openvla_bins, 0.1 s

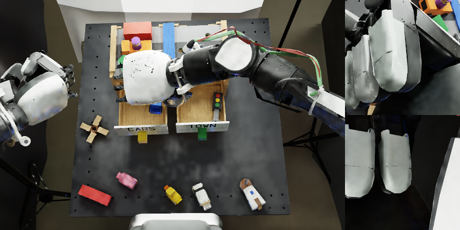R -33 -32 766, -3 64 77, 100 6 -1, 20, tips 39 95 67, 41 49 72, 22 74 4, 36 74 -10, 49 73 -28. L -274 -97 750, -33 -50 80, 93 -32 18, 32, tips 25 -100 84, 23 -41 86, 23 -73 23, 39 -70 12, 57 -68 2. Camera 839, -5 -35 -94

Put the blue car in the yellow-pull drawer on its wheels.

128 132 136 127 129 125 0 128 128 128 128 128 128 128 128 128 128 128 128 128 128 128 128 128 128 128 128 128 103 128 128 128 128 128 128 128 128 128 128 128 128 128 128 128
